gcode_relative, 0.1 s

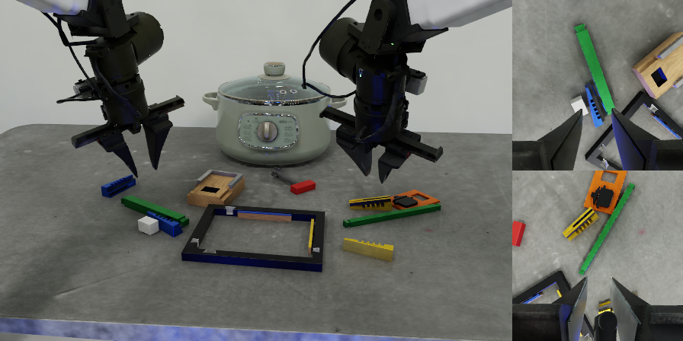R 333 -147 104, 43 -10 -90, -55 -81 -18, 22. L 338 190 98, 23 -9 -97, 61 -76 22, 28. Camera -338 -46 368, 93 9 -37, 10 -99 0

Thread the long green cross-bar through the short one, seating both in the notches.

T1 G91 G1 X7.0 Y0.9 Z-9.3 A-1.5 B0.8 C-4.1 S21.6
T2 G91 G1 X8.2 Y1.6 Z-9.8 A0.3 B2.3 C3.1 S27.7
